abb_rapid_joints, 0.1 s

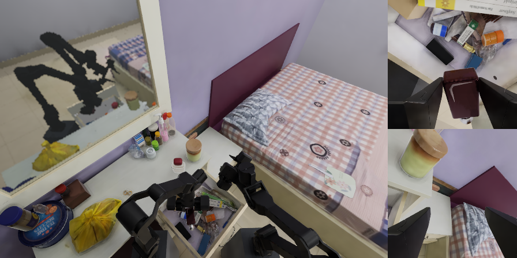R joints 22 60 22 14 4 -45, 318 -115 143, 87 28 -41, 49 -57 66, 64. L joints -42 94 46 -47 7 -39, 151 65 -2, -16 -3 -99, -4 -100 4, 37. Camera -97 46 885, 64 -1 -77, -2 -100 0
T_ROB_R: MoveAbsJ [21.8,59.9,22.2,13.8,4.0,-44.8], vmax, fine, tool0;
T_ROB_R: g_MoveTo 63.9;
T_ROB_L: MoveAbsJ [-41.8,94.2,45.9,-47.3,7.4,-38.9], vmax, fine, tool0;
T_ROB_L: g_MoveTo 37.4;

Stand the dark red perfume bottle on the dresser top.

T_ROB_R: g_MoveTo 64.5;
T_ROB_L: MoveAbsJ [-41.4,92.2,46.0,-49.2,7.3,-38.5], vmax, fine, tool0;
T_ROB_L: g_MoveTo 30.0;
